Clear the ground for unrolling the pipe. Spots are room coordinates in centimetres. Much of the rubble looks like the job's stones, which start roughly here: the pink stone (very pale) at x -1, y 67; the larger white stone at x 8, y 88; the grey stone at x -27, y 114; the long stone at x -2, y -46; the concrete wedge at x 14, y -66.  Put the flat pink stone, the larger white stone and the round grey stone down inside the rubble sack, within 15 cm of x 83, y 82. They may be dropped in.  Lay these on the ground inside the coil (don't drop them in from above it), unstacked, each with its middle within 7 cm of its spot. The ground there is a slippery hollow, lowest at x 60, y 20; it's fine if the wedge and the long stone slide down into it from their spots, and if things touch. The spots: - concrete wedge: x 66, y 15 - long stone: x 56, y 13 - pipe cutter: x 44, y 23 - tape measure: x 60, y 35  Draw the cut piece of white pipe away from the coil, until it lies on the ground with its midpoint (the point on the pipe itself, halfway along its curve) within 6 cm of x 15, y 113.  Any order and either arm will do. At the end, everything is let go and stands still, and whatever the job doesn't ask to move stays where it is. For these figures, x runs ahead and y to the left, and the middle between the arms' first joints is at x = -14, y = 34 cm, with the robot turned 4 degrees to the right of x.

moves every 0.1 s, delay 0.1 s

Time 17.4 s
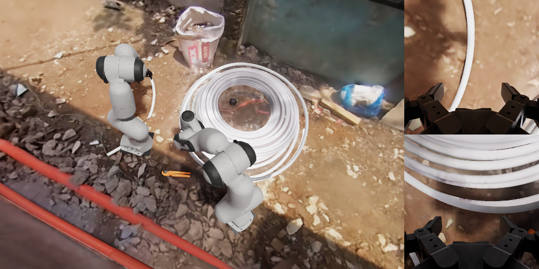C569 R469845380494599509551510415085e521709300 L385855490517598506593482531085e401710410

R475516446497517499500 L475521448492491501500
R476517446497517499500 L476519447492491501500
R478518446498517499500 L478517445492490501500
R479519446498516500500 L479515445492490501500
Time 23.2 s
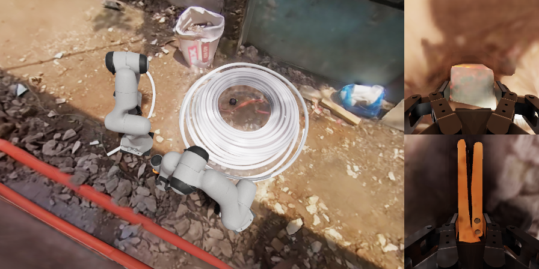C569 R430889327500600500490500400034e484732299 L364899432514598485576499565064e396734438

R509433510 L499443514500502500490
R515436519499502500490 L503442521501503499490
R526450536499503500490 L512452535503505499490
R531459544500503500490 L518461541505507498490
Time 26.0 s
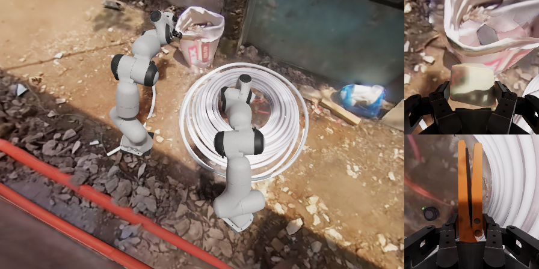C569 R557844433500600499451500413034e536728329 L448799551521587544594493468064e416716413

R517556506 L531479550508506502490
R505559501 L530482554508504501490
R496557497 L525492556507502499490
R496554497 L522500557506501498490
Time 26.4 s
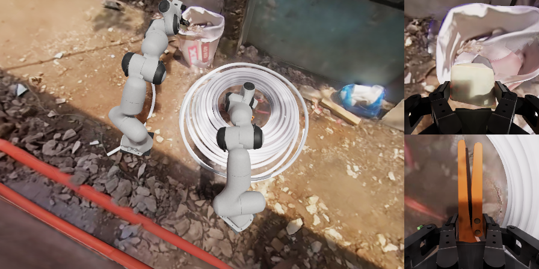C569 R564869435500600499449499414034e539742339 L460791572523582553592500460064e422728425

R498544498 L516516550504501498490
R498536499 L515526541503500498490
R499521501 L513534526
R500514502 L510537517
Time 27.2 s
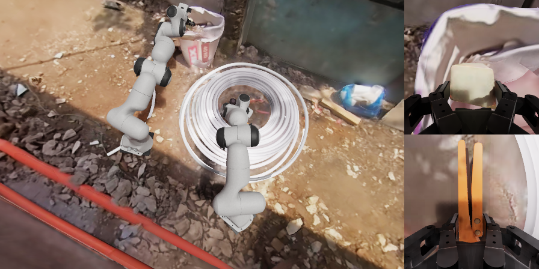C569 R563896432500600499449499414034e539758346 L467813594525578557592500460064e423762445

R501501503 L503504501
R501499502 L502500500
L502499500
L502499499
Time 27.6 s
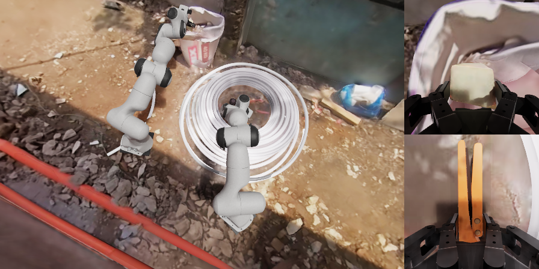C569 R563898433500600499449500414034e540760346 L468816595525578557592500460064e423764445

L502500499
hold
hold
hold
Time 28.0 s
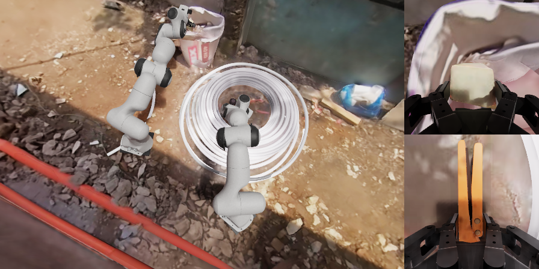C569 R563898433500600500449499414034e540760346 L468816594525578557592500460064e423764445

hold
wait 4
R500499500500500500531 L500500500499500500521
R500499500500500500531 L500500500499500500521
R500499500500500500531 L500500501500500500521
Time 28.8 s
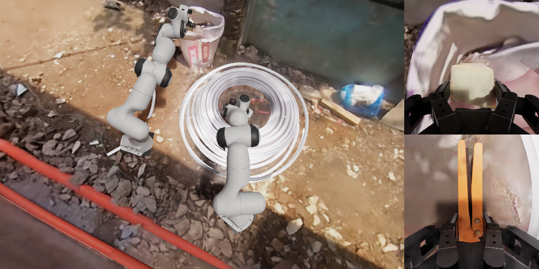C569 R563898433499600499449499414034e540760346 L468816594525578557592500460064e423764445

R500500499500500500523 L499501501500500500513
R500492500500500499515 L499496500
R501482502500500499507 L500488499
R502461503 L499476498501500500500
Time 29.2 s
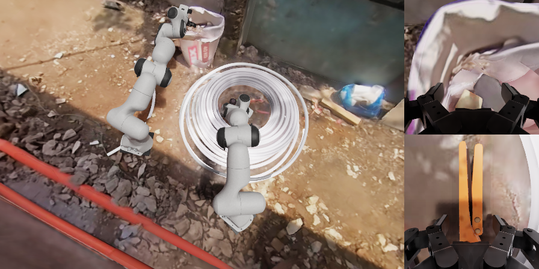C569 R563897433500600500449499414065e540759346 L468816594525578557592500460085e423765445

R503449503 L498470496
R504440504 L496463490
R503438503 L495459486
R506438502 L491463475498500501500
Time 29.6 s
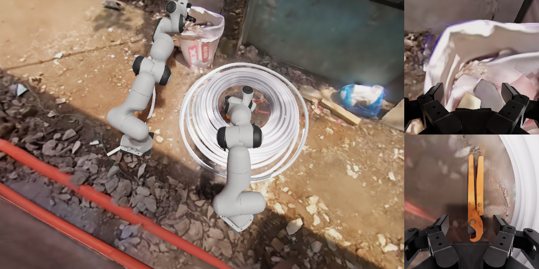C569 R564873436500600500449500414065e540745341 L467801593525577558592500460085e423754442

R507438500 L489470467497501501500
R517443492499499500500 L487485458496500502500
R525447485500497500500 L485493455496500502500
R538462473500496500500 L483506453494500503500
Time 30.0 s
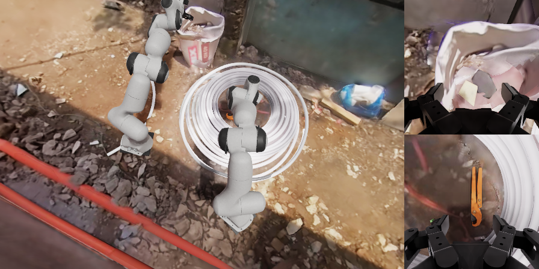C569 R569847435500600500451500413065e541732332 L463789579524580555592500460085e423734431

R545474465500495500500 L482511454494500502500
R548492459500494500520 L479517457494499502500
R548499460500494500520 L479520459494498502500
R547502459500494500516 L478525461494498502500
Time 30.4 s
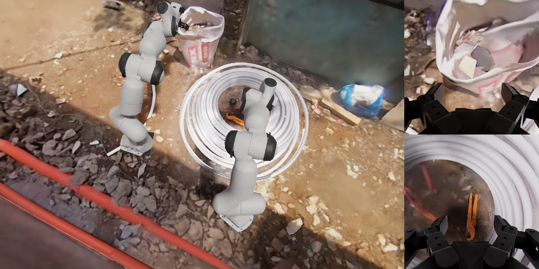C569 R589837421500600499458499409073e547722323 L455794561521585547592499461085e420721418

R547501460501494500508 L479526463494498501500
R547501460501494500500 L478528465494498501500
R548502459500494500500 L478529466494498502500
R548502460500494500500 L479529468494498502500
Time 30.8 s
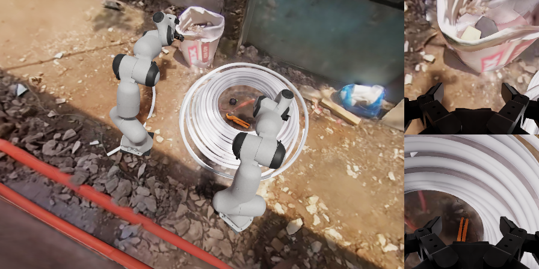C569 R610838403500600499466499406085e554717316 L446806546518590540593497464085e416715412

R548501460501494500500 L479530468494498501500
R547501460501494500500 L479530470495498501500
R547502461501494500500 L478531470495498501500
R547502461500494500500 L479531469494498501500
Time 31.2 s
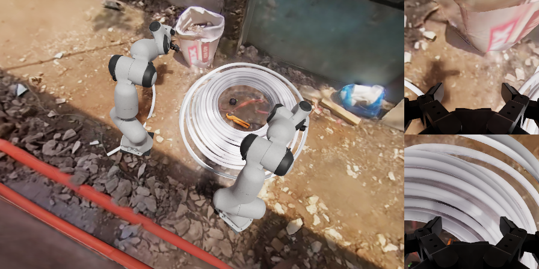C569 R632839385500600499475499403085e561716312 L437819533515594532595496468085e414712409

R547503461500494500500 L479531469494498501500
R546504458500494501500 L479529469494497501500
R544505457501494501500 L479530469494497501500
R539505453501493500500 L479529469494498501500
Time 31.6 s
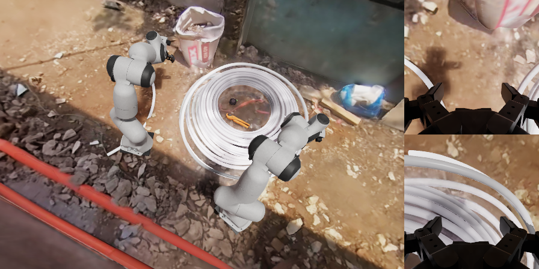C569 R652840367500600499484499401085e568716308 L427833520511597523596495473085e412711408

R535507451501493500500 L479528469495498501500
R528510447500493500500 L479528467495497501500
R524511444500493500500 L479528466495498502500
R516512442501493500500 L479526467494498502500
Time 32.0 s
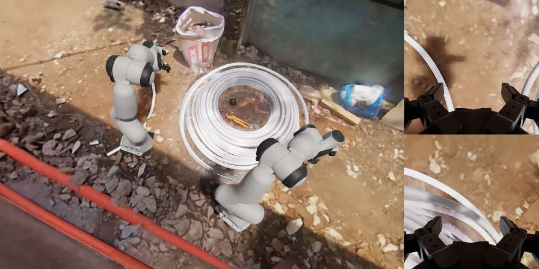C569 R665842348500600499494499400085e575717304 L419844508508598516597496477085e412711408

R510512441501493500500 L478525467494497501500
R503513439501493500500 L477525466494497501500
R498514440501494499500 L478525465495498502500
R491516442501494499500 L479522464495498502500
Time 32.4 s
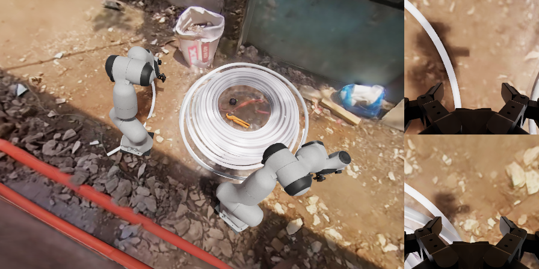C569 R670848318499600499506499400085e579715297 L408856491505600506598496482085e411711409

R487516442501494499500 L479520463495497502500
R484516442501494500500 L478519462494497502500
R483516442500494500500 L478520462495498502500
R482516442500494500500 L481524467496498502500
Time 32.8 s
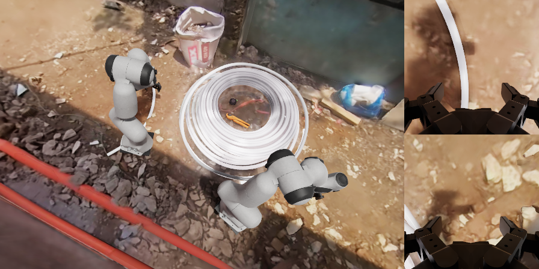C569 R665855292499600500515500401085e581713289 L399865475501600498599498486085e411712410

R482516443501494499500 L482528470496498502500
R482516442501494499500 L489531478497499501500
R483516442501494499500 L493530486498500500500
R483518444500494499500 L498525494
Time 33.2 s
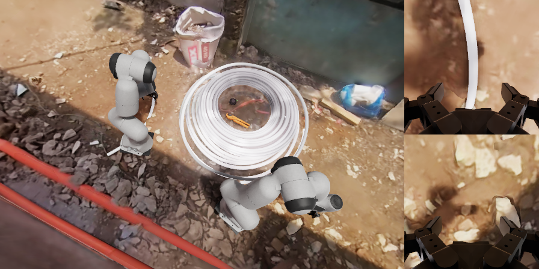C569 R657862267500600500524500403085e584713281 L392876464499600493599500488085e412716417

R484520444500495499500 L499522498
R485528450500496500500 L502515500
R488534457501496500500 L501511499
R495537475500497499500 L501504500
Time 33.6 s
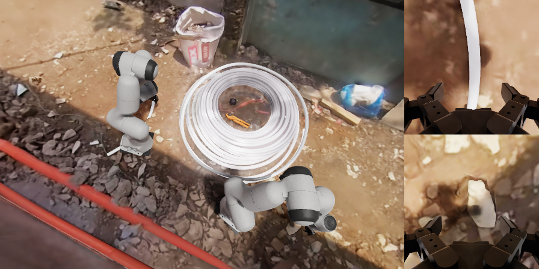C569 R649872244499600500532500405085e591717272 L391885462499600492599500488085e412722424

R500536488
R503525500
R502517500
R501506498
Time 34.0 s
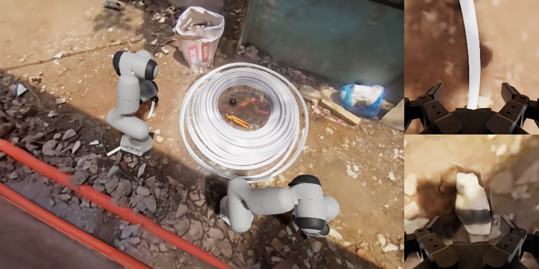C569 R648885239500600500534500406085e600726266 L391885462499600492599500488085e412723425

hold
hold
hold
hold
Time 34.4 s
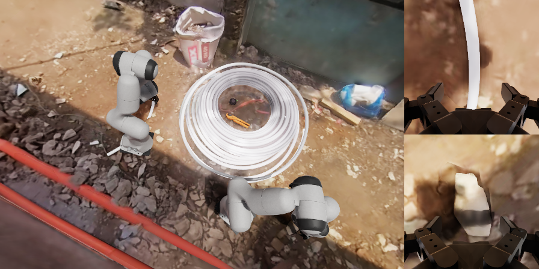C569 R648886239500600500534500406085e601727265 L391885462499600492599500488085e412723425

hold
R502508498500502501500 L502507501500499500473
R504516497500505501500 L504515501501499500473
R505523496500505501500 L502522501501499501477
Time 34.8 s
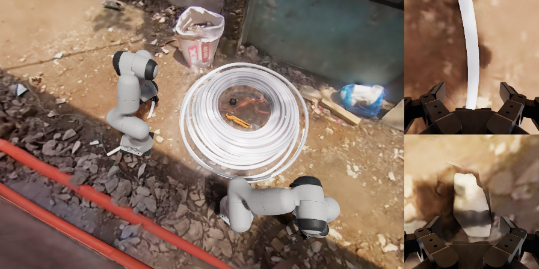C569 R649887239500600500531500405085e602728265 L392886462500600492599499489076e412724426

R504524497500504500500 L501523500500499501488
R502519499 L500517501
R501514500 L500513502
R501511501 L499512500
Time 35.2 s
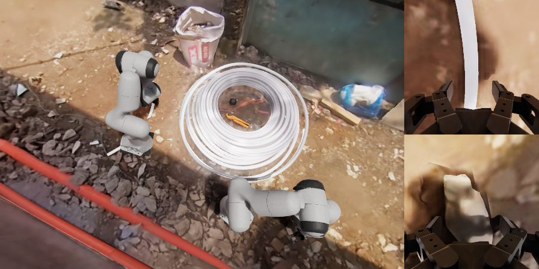C569 R650896238499600500527500404085e608736263 L393894462499600492600500490058e411731433

R501512500 L500513499
R501512499 L500512500
R501511500 L499511500
R501505500 L499506500
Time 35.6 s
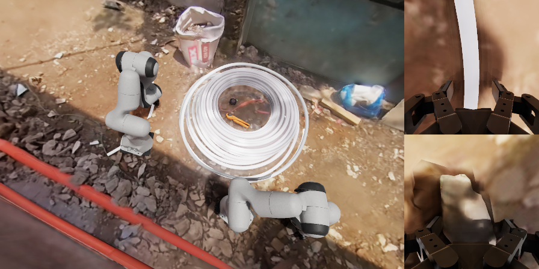C569 R650901238499600500527500404085e610739261 L393899462499600492600500490058e409735437

L499502500
R501499500501500500460 L500500500501500500460
R500500500501500500460 L500500500501500500460
R500500501501500500460 L499500500500500500460
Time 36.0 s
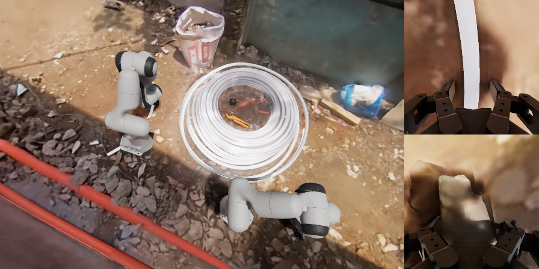C569 R650902238499600500527500404081e611741261 L393900462499600493600500490054e408736438

R500499499500500500460 L499501500499500500460
R500500500500500500460 L501500500500500500466
R500500500500500500460 L501500500500500500475
R500500500500500500460 L499500500500500500475
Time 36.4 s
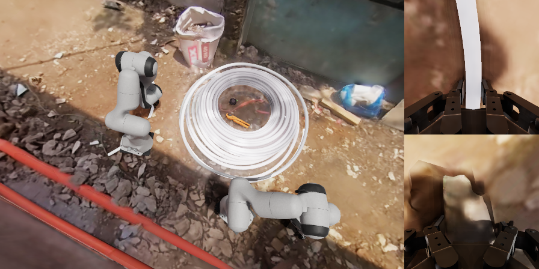C569 R650902238499600500527501404069e611740260 L393900462500600493600500490025e408736438

L499500500500500500475
hold
hold
R500490500 L499491500
R500480500 L498482500
